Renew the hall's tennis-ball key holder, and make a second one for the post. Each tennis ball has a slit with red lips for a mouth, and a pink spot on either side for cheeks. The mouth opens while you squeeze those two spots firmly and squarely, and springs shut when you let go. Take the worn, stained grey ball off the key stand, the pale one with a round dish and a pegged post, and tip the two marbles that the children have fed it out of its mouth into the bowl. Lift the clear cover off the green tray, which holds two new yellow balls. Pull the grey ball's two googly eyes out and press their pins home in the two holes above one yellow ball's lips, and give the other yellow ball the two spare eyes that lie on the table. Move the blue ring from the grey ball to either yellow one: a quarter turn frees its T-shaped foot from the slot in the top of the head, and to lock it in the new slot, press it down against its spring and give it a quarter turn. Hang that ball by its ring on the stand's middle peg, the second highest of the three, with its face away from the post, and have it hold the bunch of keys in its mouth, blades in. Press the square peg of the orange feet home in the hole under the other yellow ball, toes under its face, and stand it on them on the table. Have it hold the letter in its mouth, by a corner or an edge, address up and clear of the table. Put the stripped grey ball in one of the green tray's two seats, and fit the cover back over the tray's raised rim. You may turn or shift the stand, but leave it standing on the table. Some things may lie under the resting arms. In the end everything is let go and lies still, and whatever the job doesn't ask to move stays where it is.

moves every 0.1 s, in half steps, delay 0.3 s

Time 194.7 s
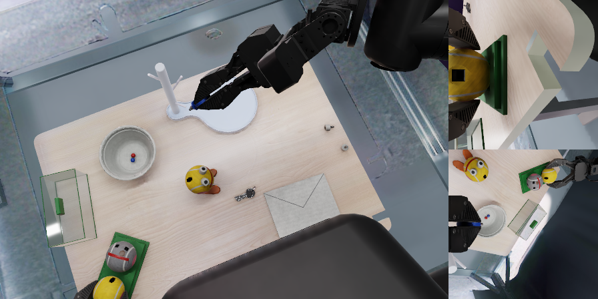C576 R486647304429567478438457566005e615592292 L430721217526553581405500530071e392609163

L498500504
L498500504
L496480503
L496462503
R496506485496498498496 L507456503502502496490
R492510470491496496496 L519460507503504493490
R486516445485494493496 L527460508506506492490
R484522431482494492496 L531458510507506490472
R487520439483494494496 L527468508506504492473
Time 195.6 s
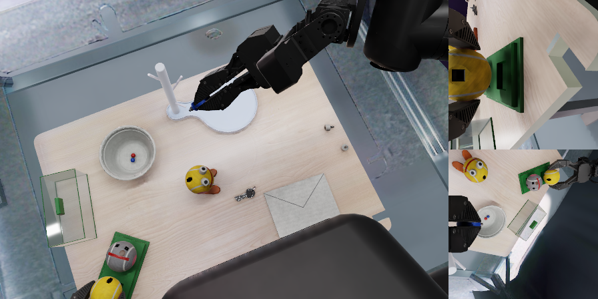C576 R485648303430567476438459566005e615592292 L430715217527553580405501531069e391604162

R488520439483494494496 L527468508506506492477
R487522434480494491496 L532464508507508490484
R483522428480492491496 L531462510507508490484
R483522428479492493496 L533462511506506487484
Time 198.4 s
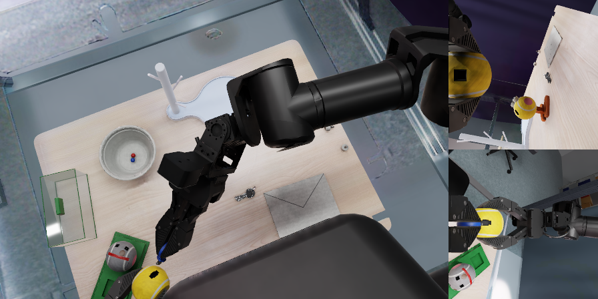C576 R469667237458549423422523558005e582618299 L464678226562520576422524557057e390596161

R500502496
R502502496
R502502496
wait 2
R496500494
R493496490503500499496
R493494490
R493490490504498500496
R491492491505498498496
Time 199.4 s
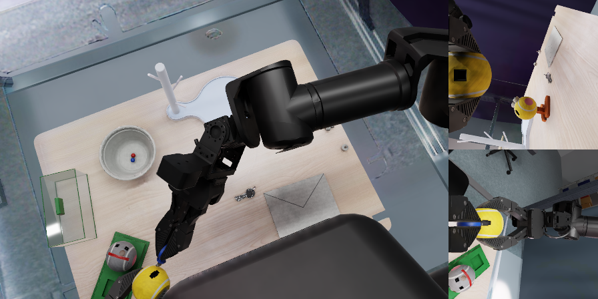C576 R469667236458549423422524558005e581618299 L464678226562520576422524557057e390596161

R491490491
R490494493504498500496
R493500492
R495502491
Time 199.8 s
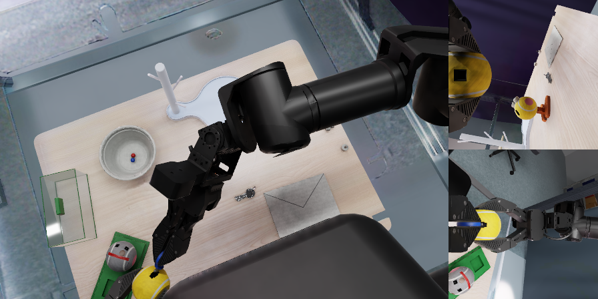C576 R468666234460551424422524558005e579618300 L464678226562520576422524557057e390596161

R500510496
R500514496
R500514496503500499496
R500510496506498496496
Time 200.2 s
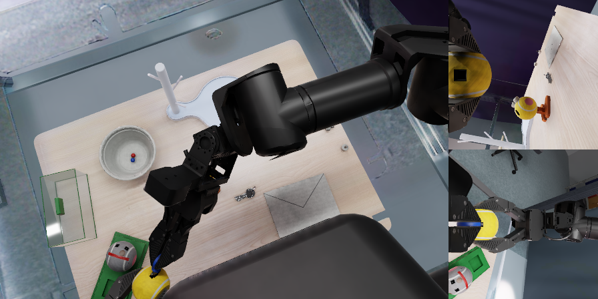C576 R467667233460553425422523557005e577618300 L464678226562520576422524557057e390596161

R500506496510498493496
R497502496517496488496
R497500496521494483496
R495498497520492485496
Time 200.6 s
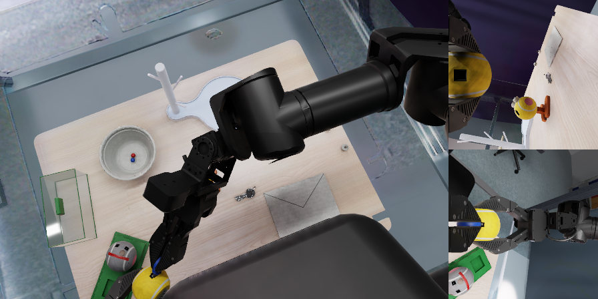C576 R467668232461555426422523558005e575618300 L464678226562520576422524557057e390596161

R496498498518494489496
R497500496512496492496
R497502496509496495496
R496506494
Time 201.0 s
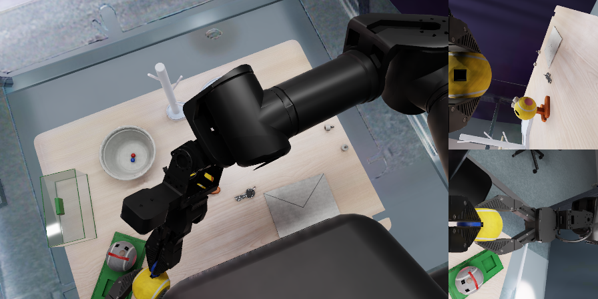C576 R466669231470567432422524558005e565614303 L464678226562520576422524557057e390596161

R496508494e494514493
R497510492e499516493
R499510488 L504496502
R500500500 L504494502
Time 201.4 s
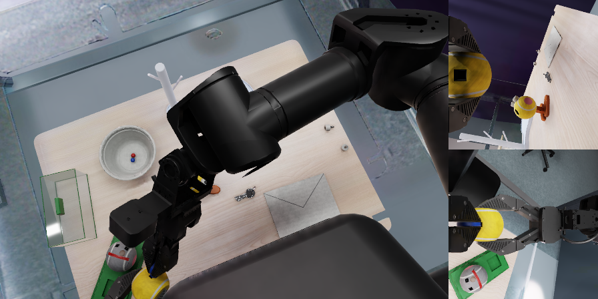C576 R465669230473572436421523558005e560613303 L464679226561520576421524557057e390595161

R500500500 L503492504
L505492504
L503494504
L503494504
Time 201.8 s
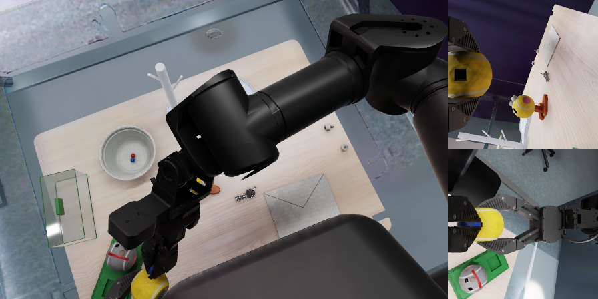C576 R465670230473572436421523558005e559614303 L464679225561521576421524557056e390595161

R501502498 L503494504
R504502497 L503494504
R504502497506484516496 L503494504
R504502497512468530496 L503494504
R506502496520446547496 L504496502
R505504498527430561496 L504496502
R507506499529426566497 L504496502
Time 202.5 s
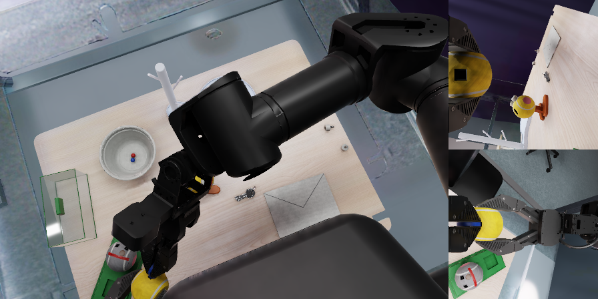C576 R465669230473571436416514552005e561613303 L464679225561521576421524557056e390595161

R507508499529424566497 L504498502
R507508499528424564497e485514493 L504498502
R504508500528424564496e468516492
R503506499520442551497
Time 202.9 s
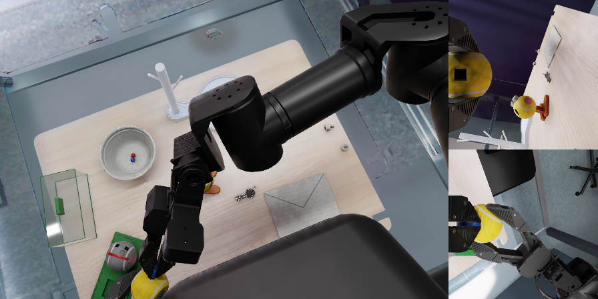C576 R465669230472571436406466504005e564610305 L464679225562520576421524557056e390595161

R500506500515458538497
R500504500509478519497
R500502500505492504497 L500498504
L501498503
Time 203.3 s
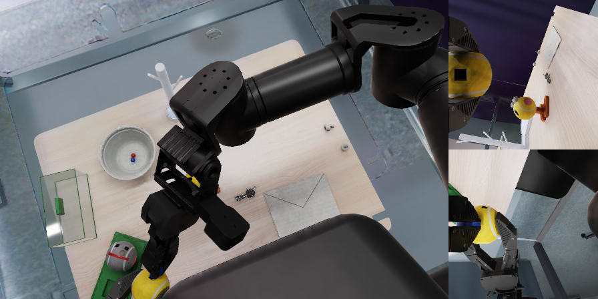C576 R465669230472571435438435456005e559611304 L464679225562520576422524557056e390595161

L501496503
R501502498 L501498503
R501502498
R501502498
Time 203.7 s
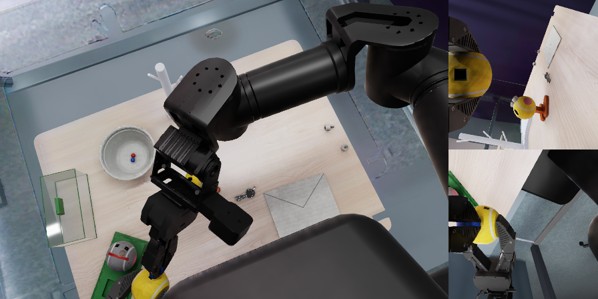C576 R465669230473571435444434451005e557611304 L464679225562520576421524557056e390595161

R501502498 L501498503
R504500502 L501498503
R505496504 L501498503
R506492507
R507492510
R507490510
R506490511 L499504497
R505494509 L497506496
R501498507 L495510496
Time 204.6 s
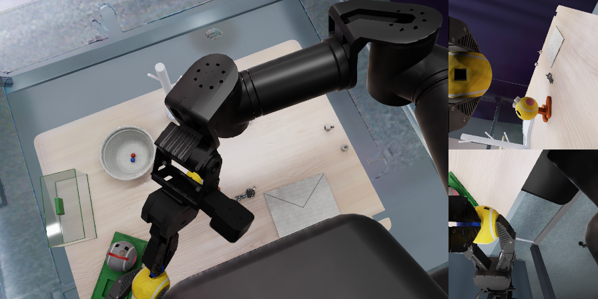C576 R466668231473571435444433451005e558610304 L465677226562519576422524558056e390596161

R502500505 L494510493
R502500505 L494510493
R502500505 L494510493
R502500505 L494510493
R502500505 L494510493
R502500505 L494510493
R502500505502500501531 L494510493
R502500505502500501531 L494510493
R500498504500500500525 L496510494
R499498502500500500510 L500504496
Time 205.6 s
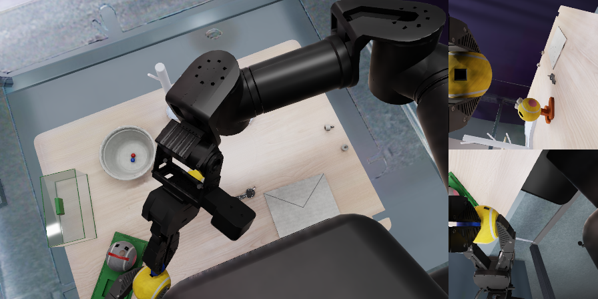C576 R466667231473571435444433451007e558610304 L465677227562518576422524558056e390596161

hold
hold
hold
hold
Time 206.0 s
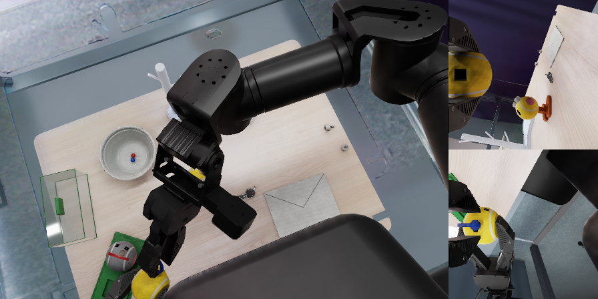C576 R467667232473571435444434451034e559609305 L464678226562519576422524558056e390595161

R505482518
R513466535
R523468546505500503500
R531480547511498505500
R542504548515496507500
R548522549518496508500
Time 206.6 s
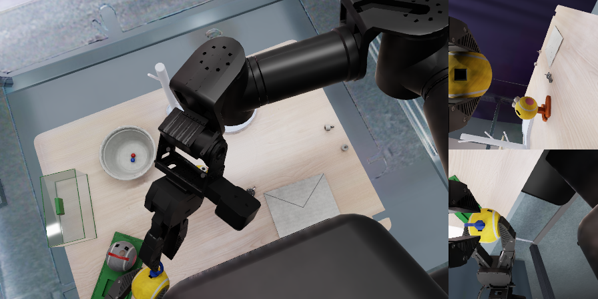C576 R469663236473571435444434450034e561607306 L464678226562519576422524557056e390595161

R543520535515498507500
R542520533515496507500
R549524536518494508500
R553528542520496509500e563508487
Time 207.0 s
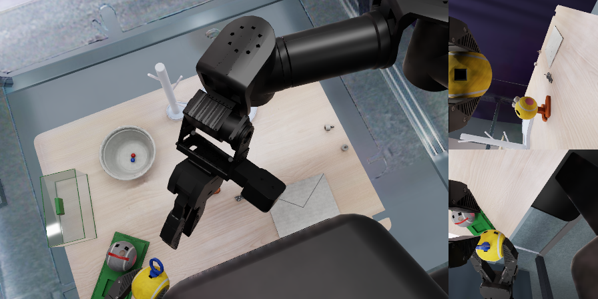C576 R477665245471577443448437442034e570604307 L464678226562519576422524557056e390595161

R535516525511498505500e544512490
R536518523511498505500
R544524534516496508500
R554528541518496508500
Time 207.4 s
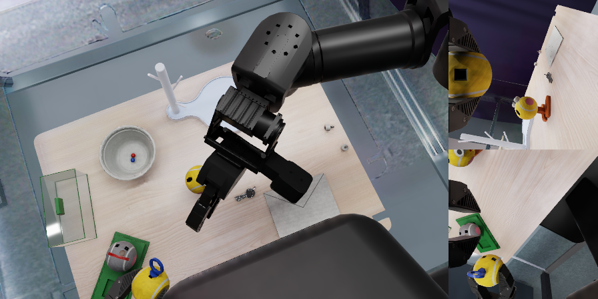C576 R486670253468582452454443432034e581603306 L464678226562519576422524557056e390595161

R535518525511498505500
R536518523509496504500
R545524532515492507500
R555530543517494506500
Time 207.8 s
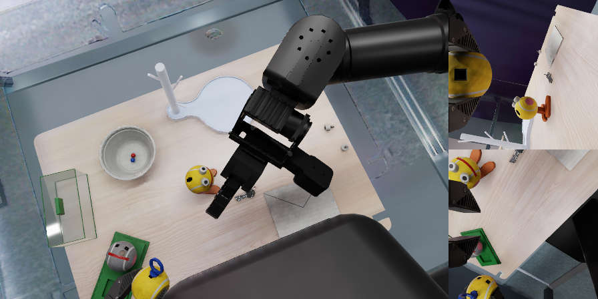C576 R494675260465585461458448425034e591603303 L464678226562519576422524557056e390595161

R537518526510496502500
R537520524511496501500
R545526532514492502500
R555530539514490502500
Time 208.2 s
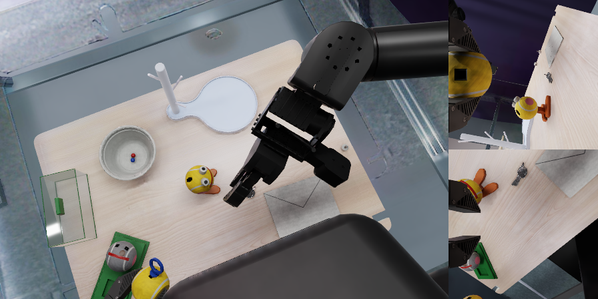C576 R502679267463587468463455419034e599602300 L464678226562519576422524557056e390595161

R535518525508494502500
R537520524507494499500
R547528533512490499500
R556532541513490495500e527502480
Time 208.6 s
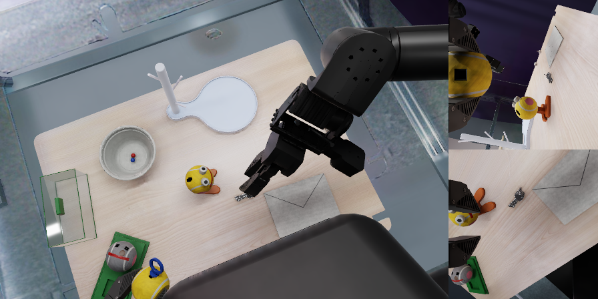C576 R510684274463589475469462413034e605601297 L464678226562519576422524557056e390595161

R536520521508494497500e518506486
R534520522506492496500
R545528532509488495500
R554532541511486494500
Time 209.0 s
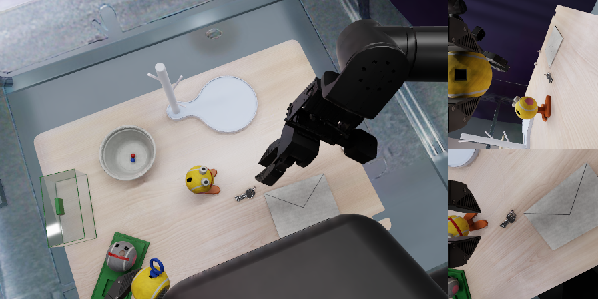C576 R519689281466592480474470408034e609600294 L464678226562519576422524557056e390595161

R538522522507492494500
R540524519506492492500
R548530529507486490500
R558534536508484488500
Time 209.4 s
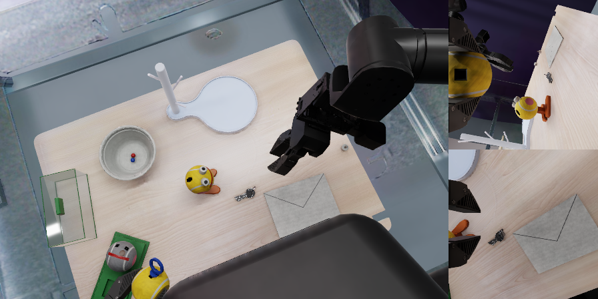C576 R527694288469594484481477405034e612600292 L464678226562519576422524557056e390595161

R536522523506490492500
R538522522505490489500
R547530533506484487500
R553534538509484486500
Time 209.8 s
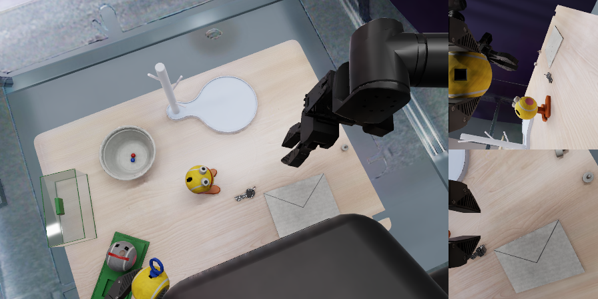C576 R535700294476596487488484402034e613599292 L464678226562519576422524557056e390595161

R536522521504490491500
R535522520504488491500
R546530534508484488500
R554536536508484484500
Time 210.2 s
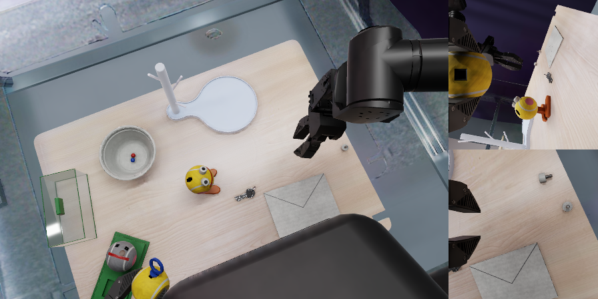C576 R544705300485598490497489401034e613599292 L464678226562519576422524557056e390595161

R536524521503490488500
R532522521504490491500
R537524528507488490500
R541524526505488489500
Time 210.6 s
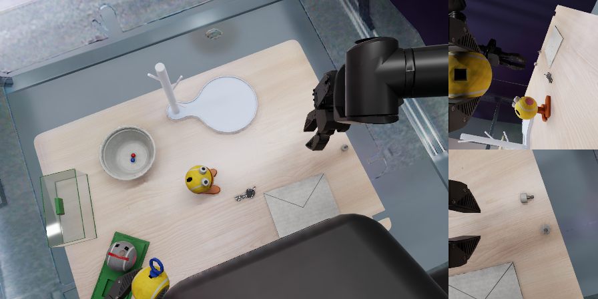C576 R552710307494600494506494400034e612599293 L464678226562519576422524557056e390595161

R531520519502490490500
R521514512503494495500
R515510509502494496500
R517510510503496495500
